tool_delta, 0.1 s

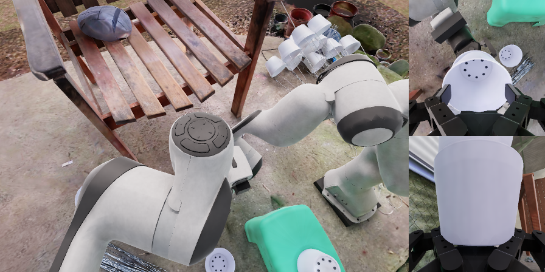R -20 690 101, -51 -49 -71, -82 2 58, 64. L -4 557 127, 0 100 -1, 34 -1 -94, 79. Camera 969, 0 88 48, 100 0 0

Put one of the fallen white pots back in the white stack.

R500500500 L502499502499500500501
